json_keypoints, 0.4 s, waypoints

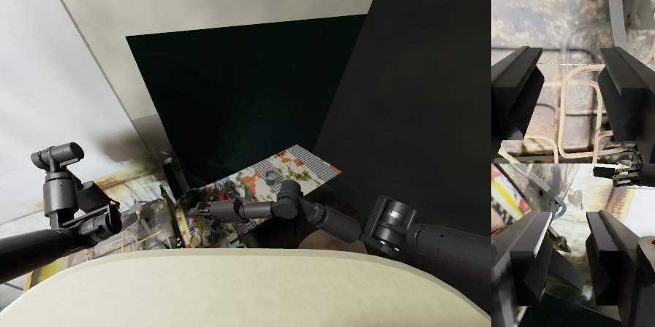R 396 180 151, 19 85 -48, 10 47 87, 20. L 448 594 11, -8 -10 -99, 50 -86 4, 33. Base. Camera 115 -1 719, 68 0 -73, 0 -100 0
{"right": {"points": [372.7, 77.2, 209.0, 393.5, 170.1, 133.3, 397.5, 189.2, 168.4]}, "left": {"points": [457.9, 606.0, 130.2, 461.5, 571.1, 12.4, 434.6, 617.2, 10.1]}, "base": [0.0, 0.0, 0.000]}

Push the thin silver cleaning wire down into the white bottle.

{"right": {"points": [372.6, 77.3, 209.2, 393.5, 170.3, 133.6, 397.4, 189.3, 168.6]}, "left": {"points": [490.4, 517.9, 143.0, 487.6, 464.1, 32.6, 447.0, 496.4, 30.1]}}
